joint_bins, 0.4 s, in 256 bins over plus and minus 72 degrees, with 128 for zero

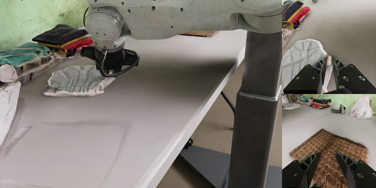R joints -123 -85 127 -107 -14 3 68, 257 -299 15, 62 46 -64, 62 -79 3, 43. L joints 108 -55 -100 -99 19 7 -66, 336 278 14, 35 -47 -81, -91 -37 -18, 10. Camera -130 916 357, 45 -77 -46, -88 -48 -4

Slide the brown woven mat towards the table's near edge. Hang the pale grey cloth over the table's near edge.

127 128 130 126 132 125 129 136 128 128 128 128 128 128 128 0
